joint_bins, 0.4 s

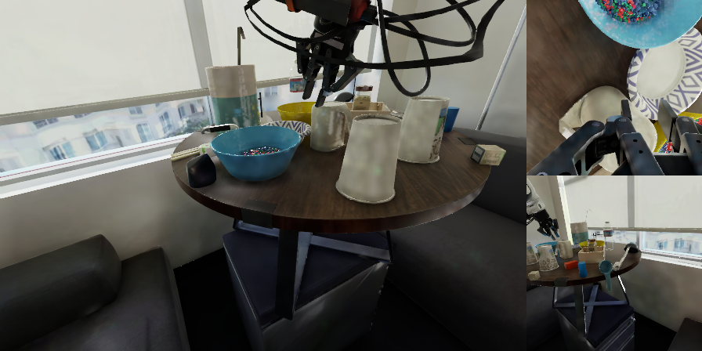R joints 20 -17 -1 -136 -17 138 114, 516 151 127, 38 -3 -92, 92 12 38, 32. Camera 193 490 196, 75 -47 -47, -56 -82 -7

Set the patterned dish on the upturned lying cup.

109 133 146 111 91 165 184 94
